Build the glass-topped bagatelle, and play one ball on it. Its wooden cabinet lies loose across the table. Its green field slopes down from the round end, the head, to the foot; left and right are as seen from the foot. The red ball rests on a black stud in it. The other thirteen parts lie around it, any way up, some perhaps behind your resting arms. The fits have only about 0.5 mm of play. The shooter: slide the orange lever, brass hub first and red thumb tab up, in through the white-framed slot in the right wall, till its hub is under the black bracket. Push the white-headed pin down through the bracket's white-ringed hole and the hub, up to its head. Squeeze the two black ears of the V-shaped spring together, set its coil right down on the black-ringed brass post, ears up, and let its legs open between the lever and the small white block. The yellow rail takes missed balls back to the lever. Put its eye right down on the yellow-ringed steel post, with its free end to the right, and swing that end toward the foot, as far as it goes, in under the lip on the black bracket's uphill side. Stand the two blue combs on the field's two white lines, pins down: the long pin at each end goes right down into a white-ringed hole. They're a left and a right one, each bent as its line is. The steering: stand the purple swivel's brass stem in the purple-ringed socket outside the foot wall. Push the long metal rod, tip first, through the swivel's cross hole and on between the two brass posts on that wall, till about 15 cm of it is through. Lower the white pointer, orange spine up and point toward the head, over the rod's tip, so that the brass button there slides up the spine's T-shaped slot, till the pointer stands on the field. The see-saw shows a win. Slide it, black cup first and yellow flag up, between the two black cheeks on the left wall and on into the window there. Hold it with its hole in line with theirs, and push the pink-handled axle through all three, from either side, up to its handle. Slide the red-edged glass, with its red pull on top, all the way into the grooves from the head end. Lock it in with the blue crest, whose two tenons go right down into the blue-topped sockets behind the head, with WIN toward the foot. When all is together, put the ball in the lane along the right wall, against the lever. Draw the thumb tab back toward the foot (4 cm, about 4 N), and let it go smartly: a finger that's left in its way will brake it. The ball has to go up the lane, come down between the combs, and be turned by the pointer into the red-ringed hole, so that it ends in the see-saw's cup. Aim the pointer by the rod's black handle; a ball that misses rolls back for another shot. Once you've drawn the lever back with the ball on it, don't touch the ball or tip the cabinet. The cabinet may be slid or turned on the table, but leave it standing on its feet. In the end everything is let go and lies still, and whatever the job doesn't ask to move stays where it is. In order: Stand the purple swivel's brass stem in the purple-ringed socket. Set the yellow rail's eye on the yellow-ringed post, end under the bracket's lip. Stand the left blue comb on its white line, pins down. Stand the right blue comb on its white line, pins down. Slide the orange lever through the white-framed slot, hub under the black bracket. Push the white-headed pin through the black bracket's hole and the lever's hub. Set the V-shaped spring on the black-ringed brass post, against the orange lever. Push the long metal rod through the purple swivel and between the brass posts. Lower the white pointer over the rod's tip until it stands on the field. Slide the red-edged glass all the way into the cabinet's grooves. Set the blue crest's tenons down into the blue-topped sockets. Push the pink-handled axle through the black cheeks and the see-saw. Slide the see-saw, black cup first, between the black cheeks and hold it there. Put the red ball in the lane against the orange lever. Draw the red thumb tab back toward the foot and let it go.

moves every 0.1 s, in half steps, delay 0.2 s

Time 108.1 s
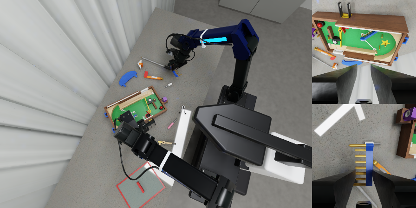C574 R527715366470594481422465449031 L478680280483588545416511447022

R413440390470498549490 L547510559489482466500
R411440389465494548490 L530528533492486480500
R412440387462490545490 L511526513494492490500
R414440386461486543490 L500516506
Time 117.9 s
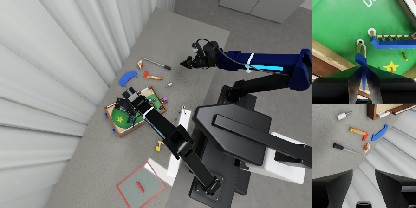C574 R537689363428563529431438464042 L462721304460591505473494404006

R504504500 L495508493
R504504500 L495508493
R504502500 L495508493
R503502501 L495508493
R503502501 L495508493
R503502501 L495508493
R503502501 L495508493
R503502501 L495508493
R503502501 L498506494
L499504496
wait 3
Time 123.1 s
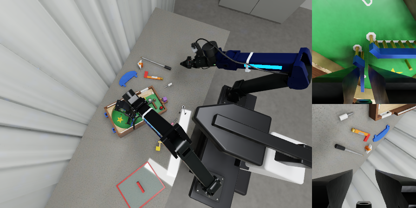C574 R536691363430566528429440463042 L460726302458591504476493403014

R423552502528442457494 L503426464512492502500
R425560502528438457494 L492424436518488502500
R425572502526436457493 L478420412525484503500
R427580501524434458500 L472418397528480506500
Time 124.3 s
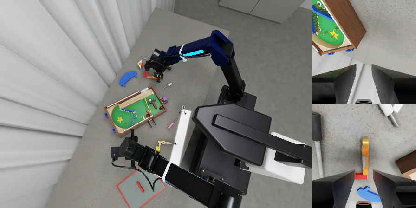C574 R501731366469595506483500401033 L466694251447582523504529404027

R492506497 L559478410525486525500
R494506496 L558484423521488526500
R496506495 L536486455514494520500
R498506494 L515486479508500514500
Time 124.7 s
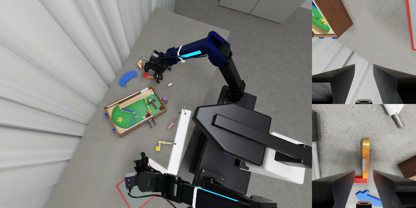C574 R500733366470595506484501401033 L478692229434571526512544411030

R497504493 L501484497504504511500
R495504493 L499486503503504507500
R498504494 L497486503500504506500
R498504494 L497488503500502506500
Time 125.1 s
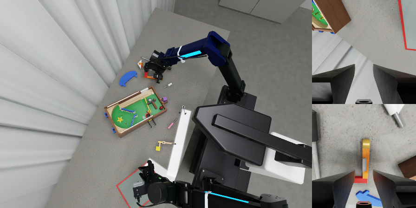C574 R500733366470595506484501401033 L483692224430566528512549414030

R498504494 L497488503
R498504494 L497488503
R497504493 L497486503
R498506494 L497486503
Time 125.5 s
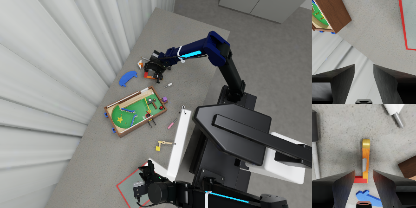C574 R500733366470595506484501401033 L483692225430565528511549414030

R498506494 L497488503
R497504493 L497488503
R497504493 L497488503
R498504494 L497488503
R498506494 L497488503
R498504494 L497488503
R498504494 L496492501
R498506494 L498494501
R498504494 L498496501
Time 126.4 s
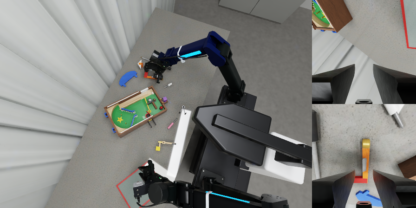C574 R500733366470595506484501401033 L482691225429564528510549414030

R498504494
R498506494
R498504494
R498504494
R498506494
R498504494
R498504494
R498504494
R498504494
R498504494
R498504494
R498504494
R499502496
hold
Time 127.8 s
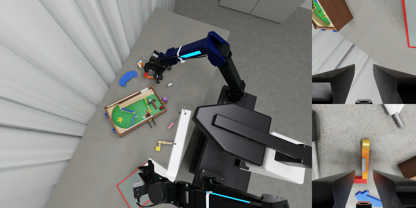C574 R500734366470595505485501401033 L482690225428564528510550414030

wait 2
R496514500
R493524499500498500500
R494526500
R492516501
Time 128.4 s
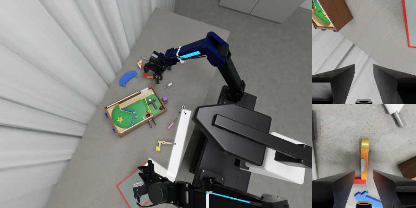C574 R500735366470595505485500401033 L482690225428564528510550414030

R490512502
R492512501
R494514500
R494510500
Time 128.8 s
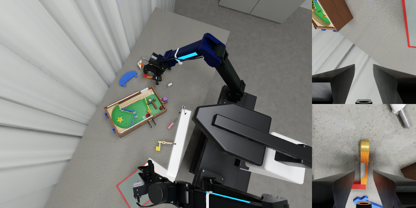C574 R499739366470595505486500401033 L482690225428564528510550414030

R494508500
R494508500
R496506501
hold
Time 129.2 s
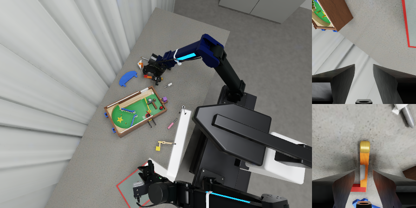C574 R498741366470595504486500401033 L482690225428564528510550414030

hold
hold
R500500500500498500467
R500500500500498500467
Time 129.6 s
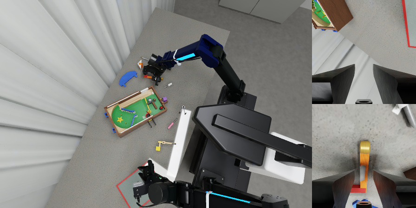C574 R498742366470595505486500401033 L482690225428564528510550414030

R500500500500500500482
R500500500500500500487
R500500500500500500487
R500500500500500500487
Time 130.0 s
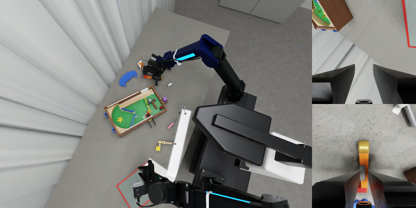C574 R497742366470595504487500401014 L482690225428564528510550414030

R500496500
R500494500
R500494500
R500494500
R500494500
R500494500
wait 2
